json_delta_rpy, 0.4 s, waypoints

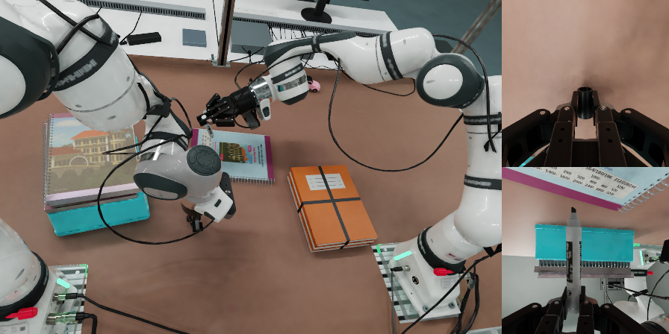R 442 123 172, -31 89 -32, -95 -32 0, 16. L 182 155 28, 15 1 -99, -98 -10 -15, 18. Camera -251 201 865, 58 -23 -78, -14 -97 18

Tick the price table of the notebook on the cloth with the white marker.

{"right": {"position": {"x": -14.4, "y": 35.9, "z": -46.7}, "rotation": {"roll": -0.9, "pitch": -0.3, "yaw": -1.3}, "grip": 0.00}, "left": {"position": {"x": 0.8, "y": -5.6, "z": -7.6}, "rotation": {"roll": 0.1, "pitch": 0.6, "yaw": 1.2}, "grip": 0.04}}
